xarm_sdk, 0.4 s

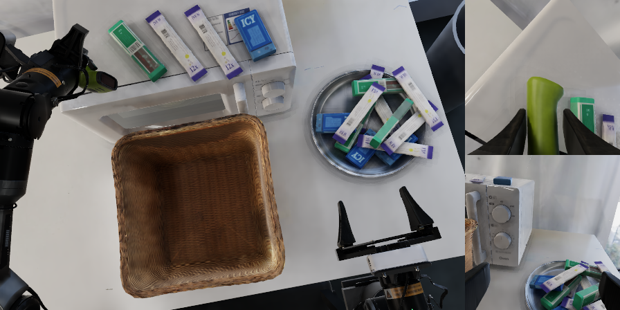R 187 -282 215, 99 6 -11, 6 -100 2, 99. L 498 170 312, 68 -4 -74, 50 -71 49, 31. Camera 158 -104 889, 22 6 -97, -16 -98 -10
right.set_servo_cartesian([187.2, -282.4, 215.0, 169.3, -83.6, 14.2])
right.set_gripper_position(850)
left.set_servo_cartesian([497.5, 170.4, 312.1, 146.2, -27.7, 52.1])
left.set_gripper_position(267)

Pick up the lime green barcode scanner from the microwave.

left.set_servo_cartesian([494.8, 171.0, 329.0, 144.3, -28.8, 53.0])
left.set_gripper_position(0)
